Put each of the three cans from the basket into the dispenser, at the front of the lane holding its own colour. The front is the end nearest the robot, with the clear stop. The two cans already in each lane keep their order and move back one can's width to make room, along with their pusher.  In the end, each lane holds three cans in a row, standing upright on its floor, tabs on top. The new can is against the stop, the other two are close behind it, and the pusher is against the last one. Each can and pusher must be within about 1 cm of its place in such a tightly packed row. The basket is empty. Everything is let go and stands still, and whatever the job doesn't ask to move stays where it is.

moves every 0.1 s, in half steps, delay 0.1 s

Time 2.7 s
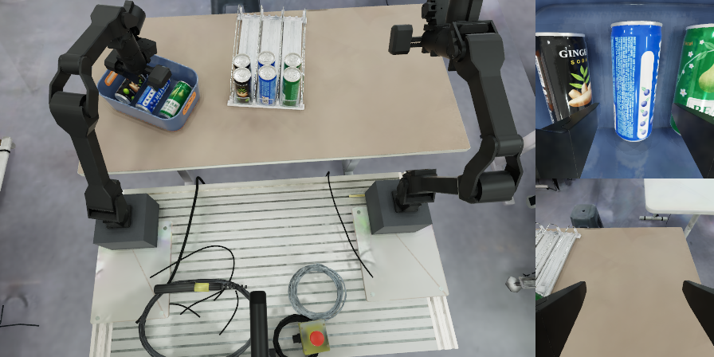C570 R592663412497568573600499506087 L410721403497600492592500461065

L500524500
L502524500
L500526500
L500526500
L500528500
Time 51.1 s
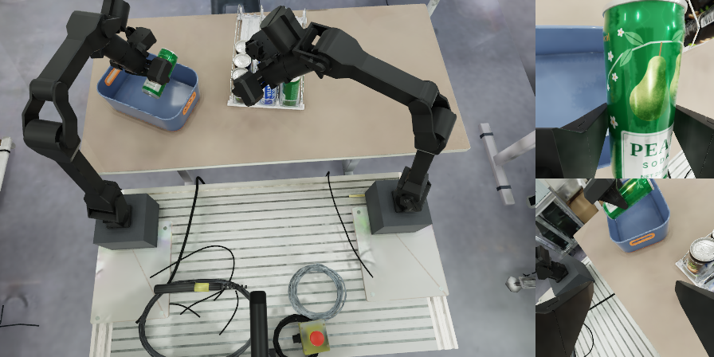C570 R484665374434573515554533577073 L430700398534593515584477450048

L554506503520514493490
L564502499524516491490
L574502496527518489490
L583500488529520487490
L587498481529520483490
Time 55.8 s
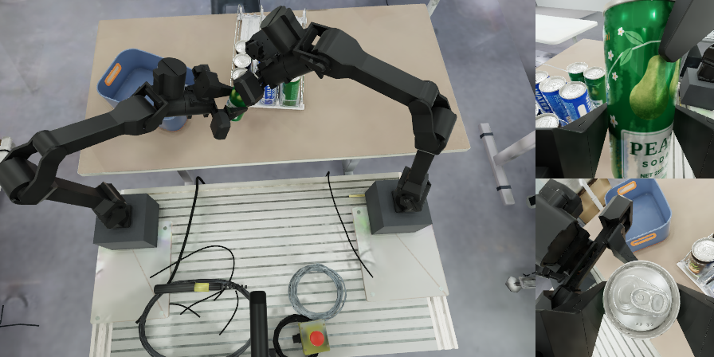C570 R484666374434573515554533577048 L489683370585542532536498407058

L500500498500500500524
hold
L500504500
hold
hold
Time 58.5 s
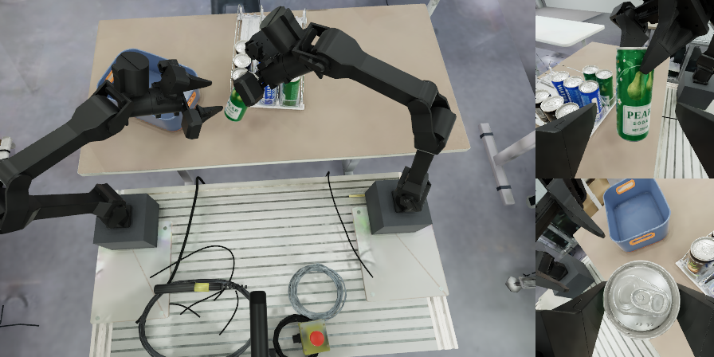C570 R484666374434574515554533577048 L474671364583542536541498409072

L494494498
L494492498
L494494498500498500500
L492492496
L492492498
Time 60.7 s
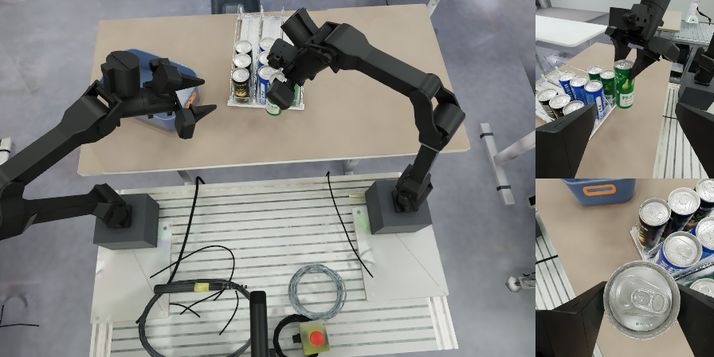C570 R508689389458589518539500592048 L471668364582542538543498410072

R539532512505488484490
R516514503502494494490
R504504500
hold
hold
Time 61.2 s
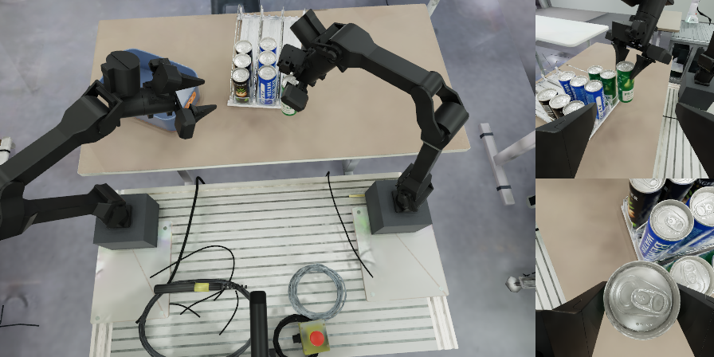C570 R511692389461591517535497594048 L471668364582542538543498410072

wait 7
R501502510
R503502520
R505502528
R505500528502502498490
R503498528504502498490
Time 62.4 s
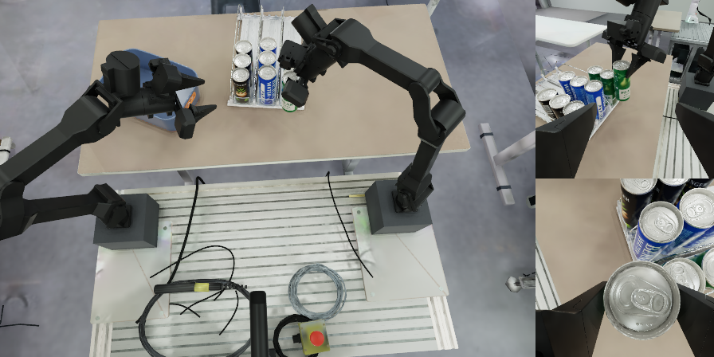C570 R512692394462591517535498593048 L471668364582542538543498410072

R502500530506500498490
R502498532506500500490
R502498534508502500490
R502498532508502500490
R502498530510500499490
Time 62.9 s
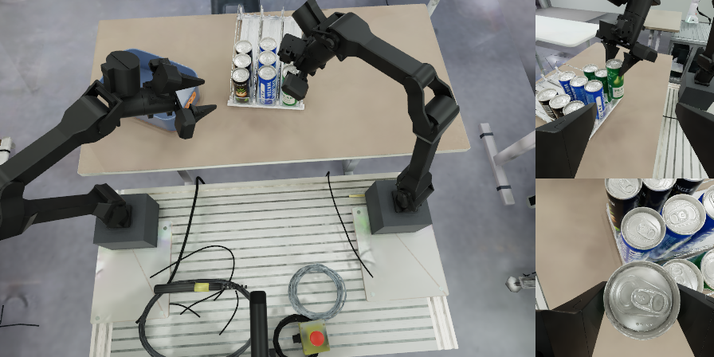C570 R512692399461590520535495593048 L471668364582542538543498410072

R502500530512500499490
R503500528512502499490
R505508524510502499490
R503516520508502500490
R501522512
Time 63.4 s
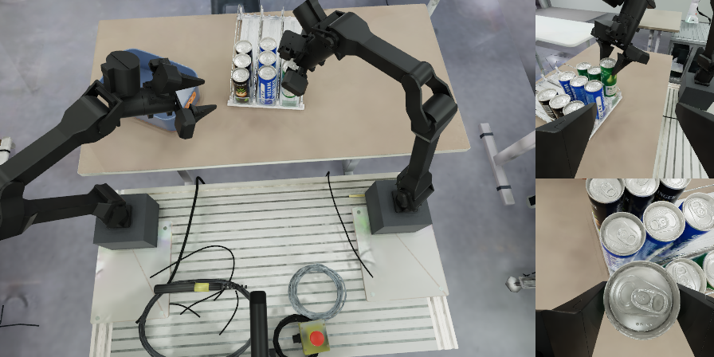C570 R512694404462589526535488593047 L471668364582542538543498410072

R502526504
R502526500
R500526496
R500524496
R498528494498500498490
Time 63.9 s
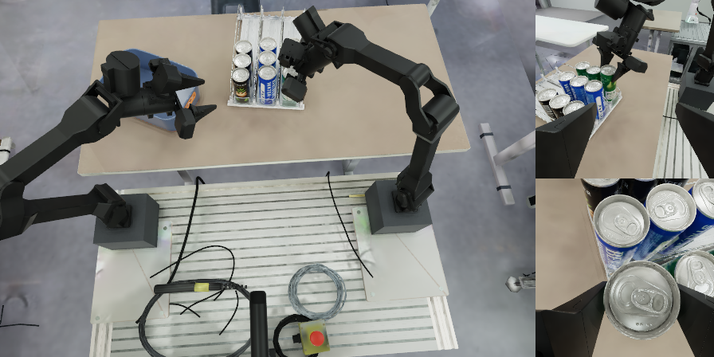C570 R512701404462588528535486593047 L471668364582542538543498410072

R500520498
R500514498
R500510500498500500515
R502504500498500500515
R500502500498500500514
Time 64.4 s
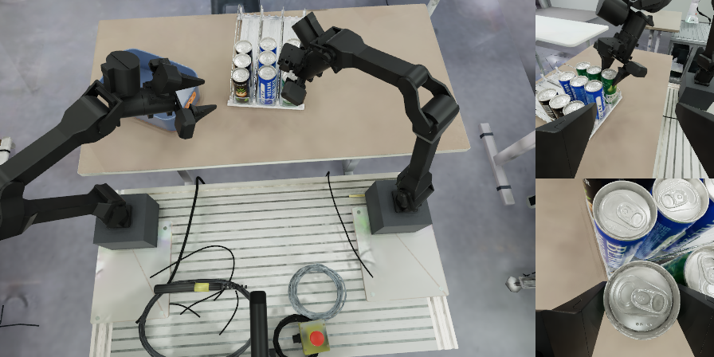C570 R512703404462588527535487593062 L471668364582542538543498410072

hold
hold
hold
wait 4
R500492500
R500484498
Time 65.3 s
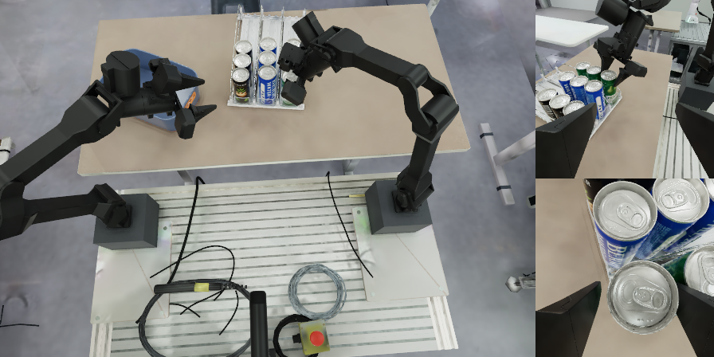C570 R512703404462589527535487593060 L471668364582542538543498410072

R500470498
R500464496
R500446494
R500438494
R519420477502500502516
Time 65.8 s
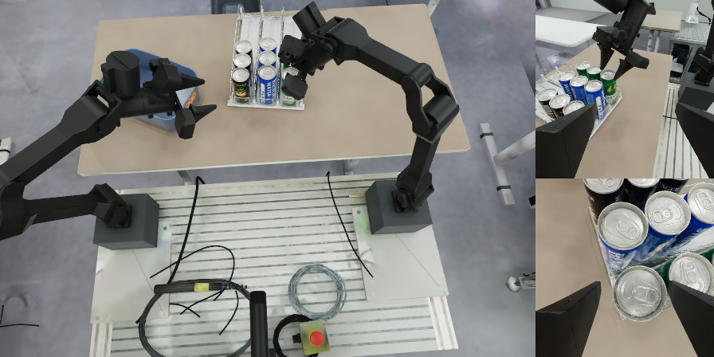C570 R513691403462589527535487593065 L471668364582542538543498410072

R538410462500500500516
R528442471500500500506
R509478490
hold
hold
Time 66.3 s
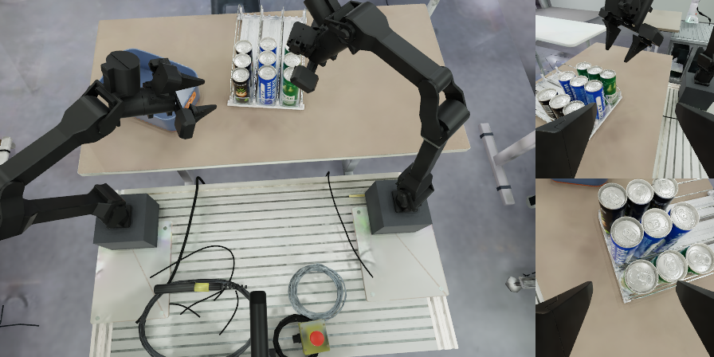C570 R517682399462589527536487593075 L471668364582542538543498410072

hold
hold
hold
hold
hold
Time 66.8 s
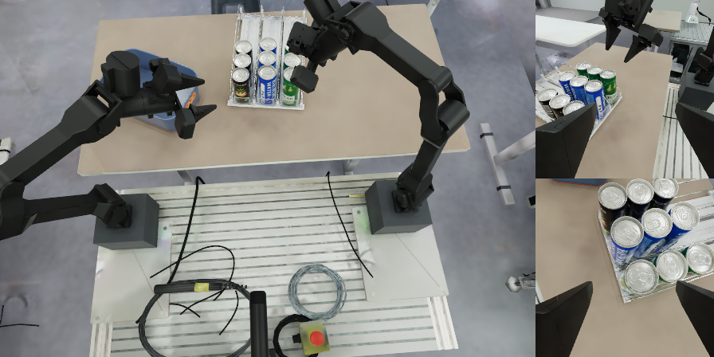C570 R517682399462589527536487593075 L471668364582542538543498410072

hold
hold
hold
hold
hold
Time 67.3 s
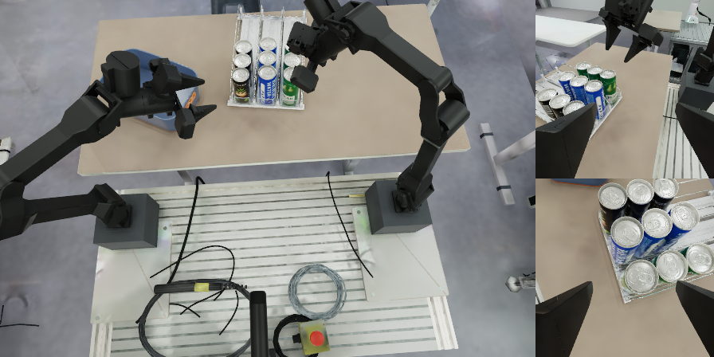C570 R517681399462589527536487593075 L471668364582542538543498410072

hold
hold
hold
hold
hold
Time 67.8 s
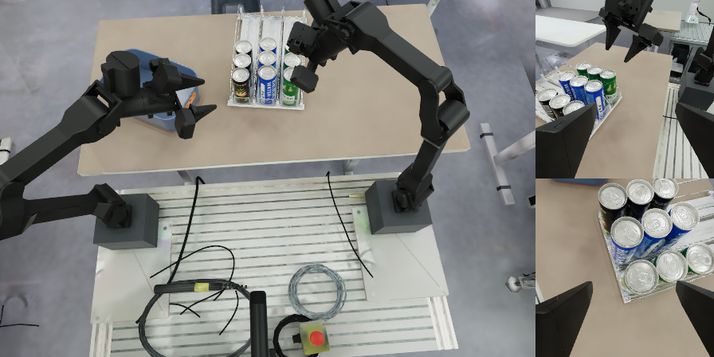C570 R517681399462589527536487593075 L471668364582542538543498410072

done
